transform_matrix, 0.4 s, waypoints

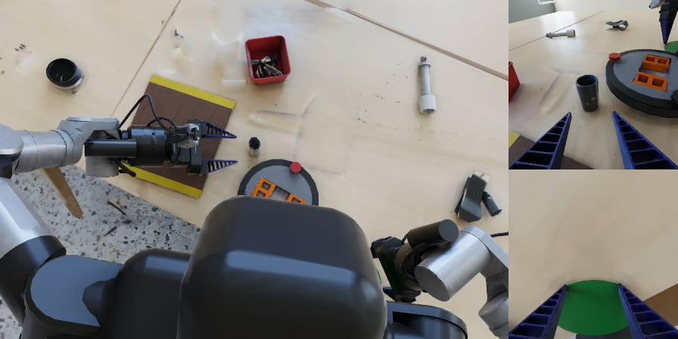R 112 -273 14, -6 11 -99, -87 -49 0, 70. L 337 82 42, 19 -94 -29, -98 -18 -5, 56. Camera 92 -1 983, 21 3 -98, 14 -99 0
right matrix: 0.490 -0.869 -0.062 0.112 -0.863 -0.494 0.108 -0.273 -0.124 0.000 -0.992 0.014; gripper: 0.070
left matrix: 0.004 -0.982 0.187 0.337 -0.290 -0.180 -0.940 0.082 0.957 -0.050 -0.286 0.042; gripper: 0.056

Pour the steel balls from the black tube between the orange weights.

right matrix: 0.490 -0.869 -0.062 0.112 -0.863 -0.494 0.109 -0.273 -0.125 0.000 -0.992 0.014
left matrix: 0.041 -0.986 0.160 0.343 -0.235 -0.165 -0.958 0.082 0.971 0.002 -0.239 0.036
